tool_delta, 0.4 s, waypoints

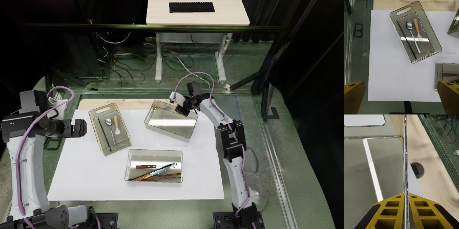R 49 877 653, -56 76 33, 35 -14 93, 3. L -367 640 375, -1 88 48, 100 -2 5, 94. Camera 959, 2 82 57, 100 -3 0

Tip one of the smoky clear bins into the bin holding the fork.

R476472511515495510497 L500500500
